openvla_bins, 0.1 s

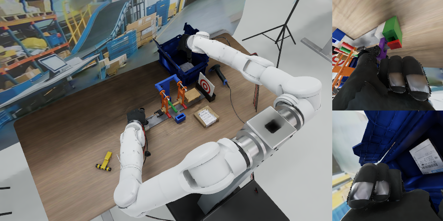R 148 -360 1410, 32 38 87, 53 69 -50, 91, tips -62 -86 189, -54 -208 189, -19 -128 102, 4 -122 105, 16 -120 95. L -120 46 1268, 48 15 86, -56 -71 43, 17, tips -13 119 192, -17 152 194, -21 118 118, -1 114 120, 10 115 110. Camera 1187, 0 -53 -85

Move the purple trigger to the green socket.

128 128 128 128 128 128 255 128 128 128 128 128 128 128 128 128 128 128 128 128 128 128 129 128 128 128 129 128 8 128 128 128 128 128 128 128 128 128 128 128 128 128 128 128
